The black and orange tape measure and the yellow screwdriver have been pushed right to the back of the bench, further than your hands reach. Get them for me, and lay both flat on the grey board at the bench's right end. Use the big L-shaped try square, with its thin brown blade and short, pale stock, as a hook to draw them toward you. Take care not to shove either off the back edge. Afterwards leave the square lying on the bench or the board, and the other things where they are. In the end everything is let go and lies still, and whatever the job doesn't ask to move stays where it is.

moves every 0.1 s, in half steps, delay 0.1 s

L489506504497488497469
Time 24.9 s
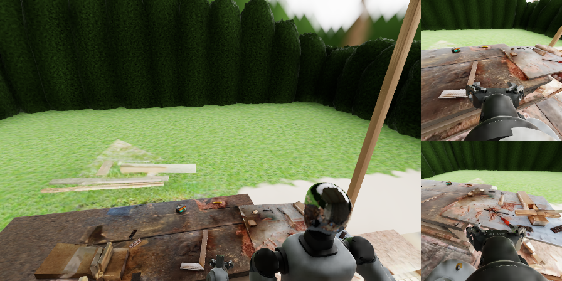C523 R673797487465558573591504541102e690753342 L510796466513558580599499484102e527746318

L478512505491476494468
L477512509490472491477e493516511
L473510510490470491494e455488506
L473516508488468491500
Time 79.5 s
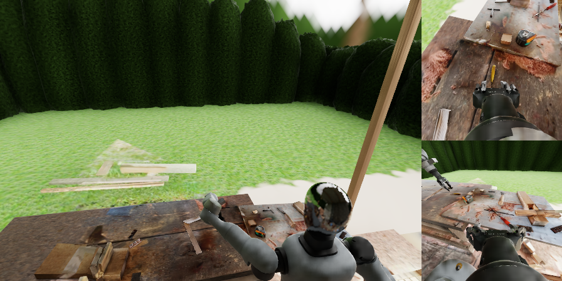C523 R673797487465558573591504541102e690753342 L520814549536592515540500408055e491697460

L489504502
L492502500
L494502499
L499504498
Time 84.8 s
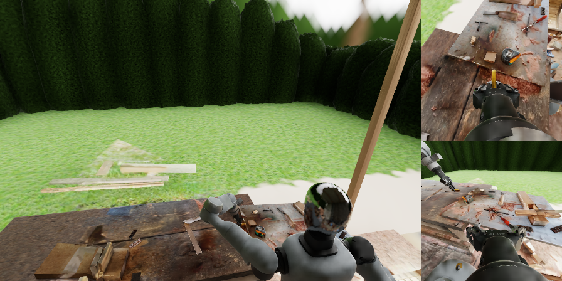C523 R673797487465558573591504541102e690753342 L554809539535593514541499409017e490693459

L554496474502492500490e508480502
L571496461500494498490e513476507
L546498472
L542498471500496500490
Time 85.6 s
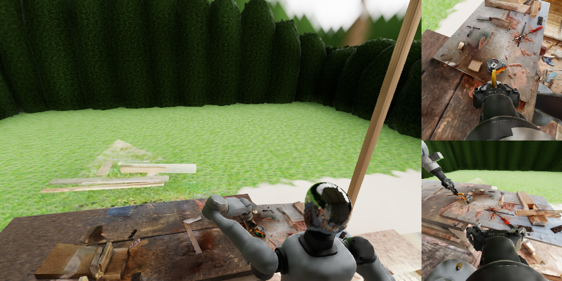C523 R673797487465558573591504541102e690753342 L576808527533593517550498413017e494690461

L548500472502492500490
L567498459500494500490e529486517
L550498471e533472516
L543496475502496500490
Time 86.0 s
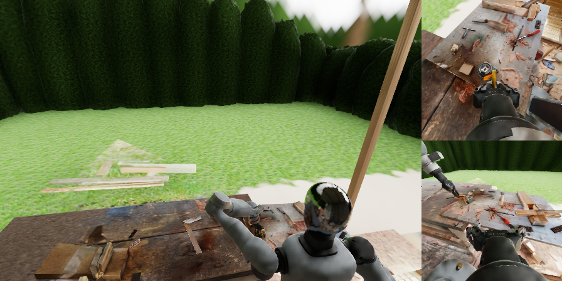C523 R673797487465558573591504541102e690753342 L586808521532593519554499416017e499687464

L548498472500492500490
L567498459499494498490e542482520
L558510464500494500490e552478523
L545518474
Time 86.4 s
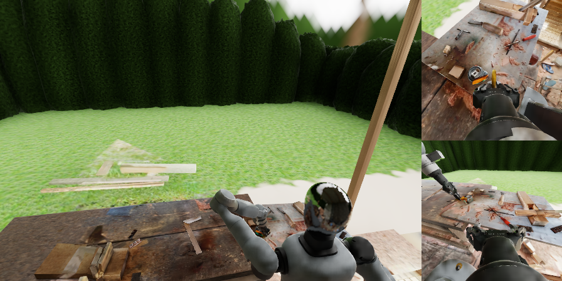C523 R673797487465558573591504541102e690753342 L597809515531592522559499420017e506685467

L529534482
L519540488
L511536496500498500490e532500514
L506528501e532492512
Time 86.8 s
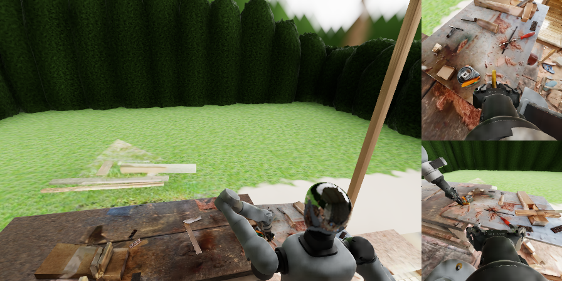C523 R673797487465558573591504541102e690753342 L602816511531593521560498420017e512687471

L501516504
L501514504
L503514503
L501514504
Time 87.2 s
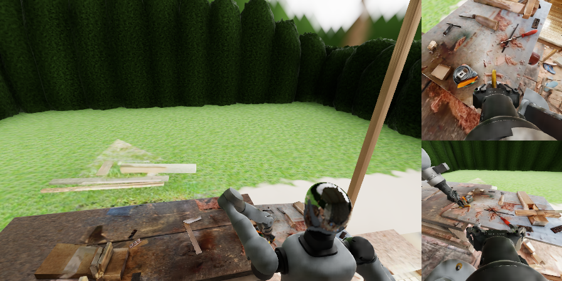C523 R673797487465558573591504541102e690753342 L602820511531593521560498420017e515687472

L499510506
L499510504
L501512504
L501510504
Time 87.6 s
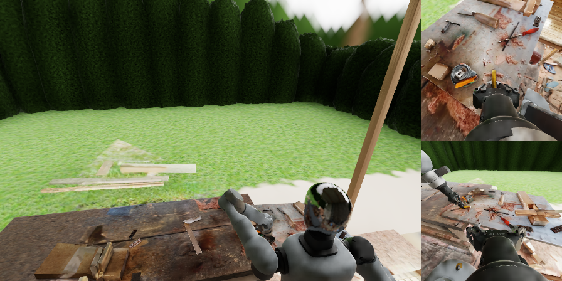C523 R673797487465558573591504541102e690753342 L602822511531593521560499420017e516688473

L499504504
L499502504
L499502504
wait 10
L498502501502500500530
L498502501502500500530
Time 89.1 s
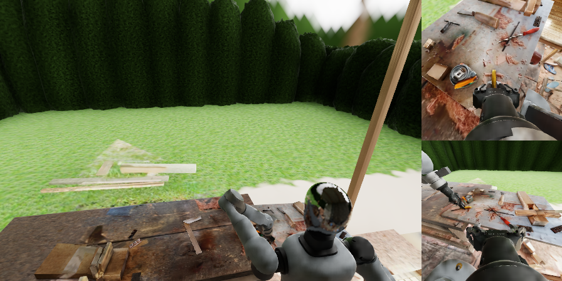C523 R673797487465558573591504541102e690753342 L603822512531593522560499420019e516689473

L497502497500500500525
L494502499500498500508
L496502499
hold
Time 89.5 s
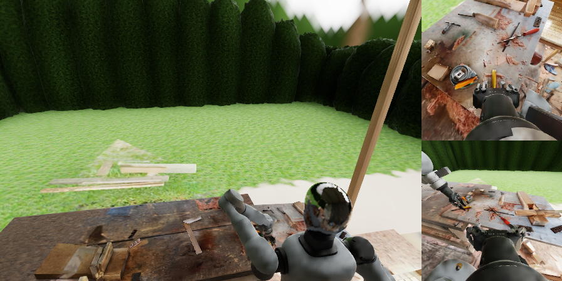C523 R673797487465558573591504541102e690753342 L603822512531592523560499420045e516689473

hold
hold
L497476497
L495450497
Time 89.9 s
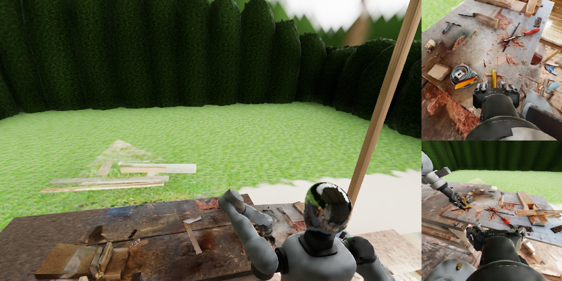C523 R673797487465558573591504541102e690753342 L602822511530593522561499421045e515687472

L493432494
L489428487
L477426476
L470418472e469424456
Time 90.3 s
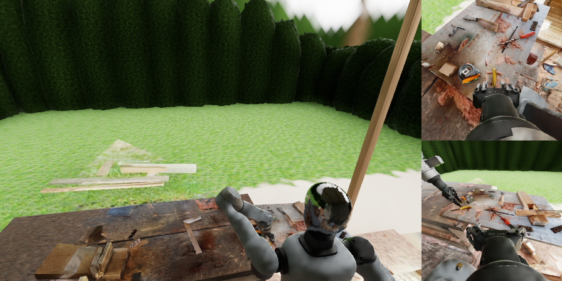C523 R673797487465558573591504541102e690753342 L597809509530593522561499421045e510678467

L472424471e478422454
L474432473
L488462483
L499484494
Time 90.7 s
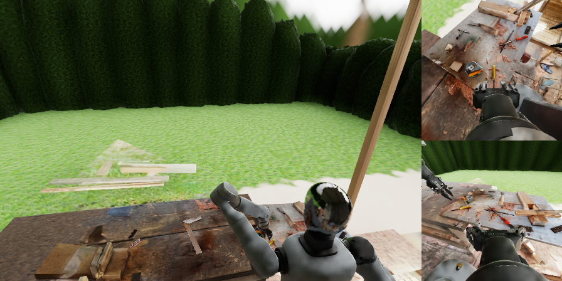C523 R673797487465558573591504541102e690753342 L591797504530593523561500421045e505668460

L505494497
L506494501
L506494501
L506494501
L503494503
L504496501
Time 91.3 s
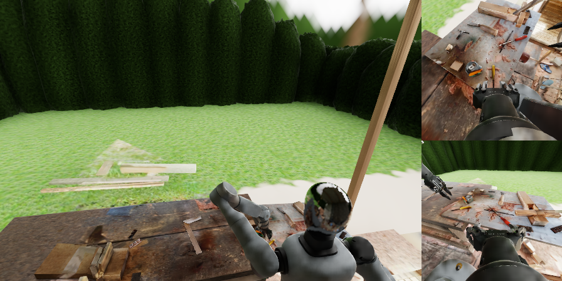C523 R673797487465558573591504541102e690753342 L592797504530593522561499421045e504667459

hold
hold
hold
hold
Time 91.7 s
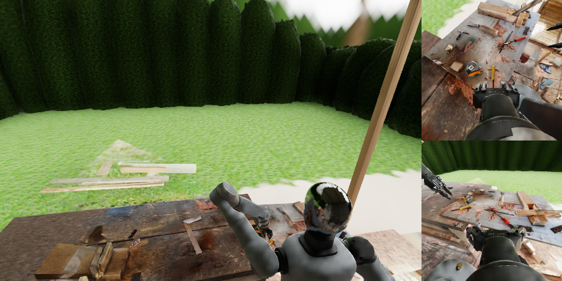C523 R673797487465558573591504541102e690753342 L592796504531592523561499420045e504667459

hold
hold
hold
hold
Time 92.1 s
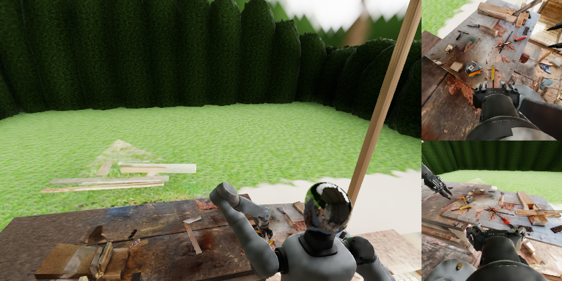C523 R673797487465558573591504541102e690753342 L592796504531592523561499420045e504667459

hold
hold
hold
hold
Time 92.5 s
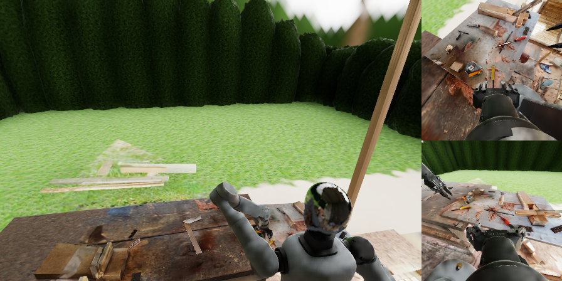C523 R673797487465558573591504541102e690753342 L592796504531592523561499420045e504667459

done
